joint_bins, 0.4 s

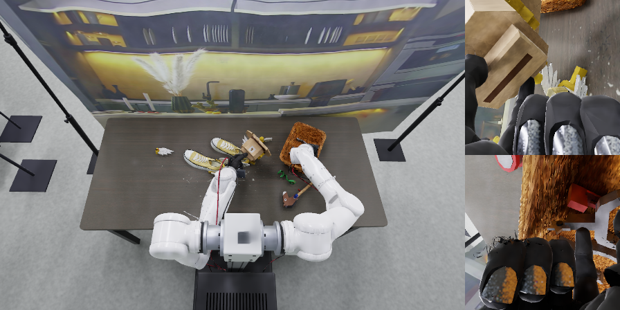R joints -55 -43 38 -80 -57 37 51, 506 -381 70, -7 16 -98, -69 70 16, 30, tips 0 -136 203, 4 -170 195, 2 -128 109, 15 -127 98, 24 -125 89. L joints 96 -97 -66 -104 -17 45 24, 458 -53 174, 65 -74 20, 35 6 -93, 41, tips -22 133 195, -12 179 190, -18 123 105, -6 123 92, 0 126 80. Camera -151 42 1347, 47 -2 -88, 0 -100 2

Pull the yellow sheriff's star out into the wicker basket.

129 148 138 96 137 132 140 90 128 128 128 128 128 128 128 128 128 128 128 128 128 128 128 127 131 130 128 122 127 132 0 128 128 128 128 128 128 128 128 128 128 128 128 128 128 128
